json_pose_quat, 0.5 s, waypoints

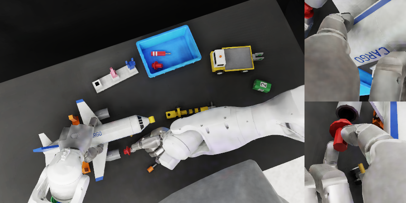R 315 106 48, -7 96 -28, -2 28 96, 13, tips -38 -88 192, -36 -106 191, -19 -80 96, 0 -82 92, 20 -87 81. L 387 198 92, -1 -14 -99, 100 -5 0, 53, tips -48 71 199, -48 136 200, -17 78 100, 1 80 93, 21 83 84. Camera 256 60 998, 19 -7 -98, -35 -94 0
{"right": {"position": [0.315, 0.106, 0.048], "rotation": [0.020, 0.030, -0.800, -0.599], "gripper": 0.013, "thumb": [-0.038, -0.088, 0.192], "index": [-0.036, -0.106, 0.191], "middle": [-0.019, -0.080, 0.096], "ring": [0.000, -0.082, 0.092], "little": [0.020, -0.087, 0.081]}, "left": {"position": [0.387, 0.198, 0.092], "rotation": [0.047, 0.724, 0.687, -0.051], "gripper": 0.053, "thumb": [-0.048, 0.071, 0.199], "index": [-0.048, 0.136, 0.200], "middle": [-0.017, 0.078, 0.100], "ring": [0.001, 0.080, 0.093], "little": [0.021, 0.083, 0.084]}}

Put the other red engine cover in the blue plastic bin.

{"right": {"position": [0.306, 0.001, 0.154], "rotation": [0.022, 0.009, -0.810, -0.586], "gripper": 0.000}, "left": {"rotation": [0.047, 0.723, 0.687, -0.051], "gripper": 0.010}}
